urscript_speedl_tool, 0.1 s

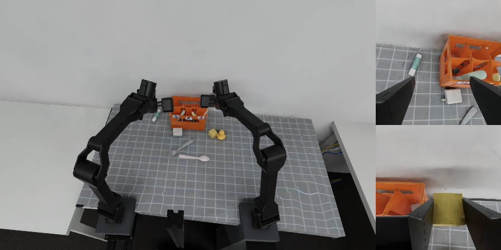R 160 774 686, -4 67 74, 100 6 0, 29. L -130 729 610, 19 73 66, 98 -19 -7, 66. Camera 959, 1 82 57, 100 -2 0

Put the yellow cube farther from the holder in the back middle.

speedl(in_tool([0.039, -0.265, 0.109, 0.29, 0.07, -0.20]), a=5) # right
rq_move(180) # right
speedl(in_tool([-0.130, -0.116, -0.082, -0.09, 0.00, -0.18]), a=5) # left
rq_move(60) # left
